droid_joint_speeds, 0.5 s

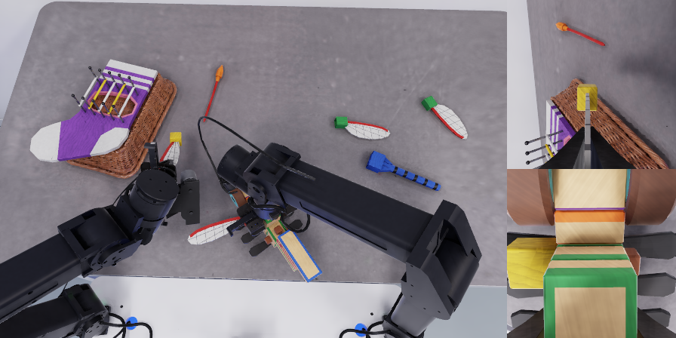R joints 53 103 80 -66 2 20, 200 -38 77, 0 -1 -100, 56 -83 1, 31. L joints -48 60 38 -18 -34 64, 279 156 161, 83 -7 -55, -55 3 -83, 3. Camera -12 -14 824, 39 1 -92, 3 -100 0

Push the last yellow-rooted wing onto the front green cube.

[-0.36, 0.19, 0.36, -0.25, -0.35, 0.32, 0.82, 0.00, 0.00, 0.00, 0.00, 0.00, 0.00, 1.00]
